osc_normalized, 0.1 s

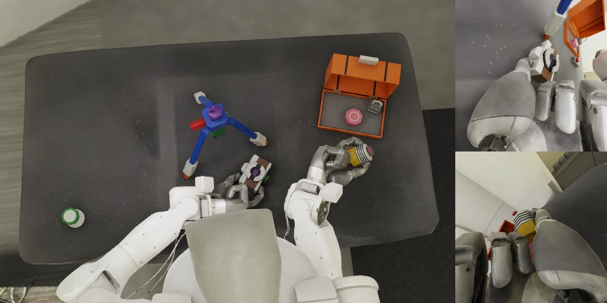R 384 -370 131, 16 -97 16, -98 -17 -5, 44, tips -52 -71 198, -48 -124 197, -23 -77 97, -4 -81 91, 15 -88 82. L 360 -59 27, 76 -56 -31, -59 -81 2, 59, tips -51 65 200, -50 137 199, -21 75 100, -1 76 94, 18 83 84. Camera 75 26 1538, 24 -2 -97, -10 -100 0

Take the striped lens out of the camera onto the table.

[-0.024, -0.013, -0.029, 0.055, -0.002, -0.026, 0.33, 0.000, 0.000, 0.000, 0.000, 0.000, 0.000, 0.000, 0.000, 0.000, 0.000, 0.000, 0.000, 0.000, 0.000, 0.000, 0.000, 0.000, 0.000, 0.000, 0.000, 0.000, 0.13, 0.000, 0.000, 0.000, 0.000, 0.000, 0.000, 0.000, 0.000, 0.000, 0.000, 0.000, 0.000, 0.000, 0.000, 0.000]
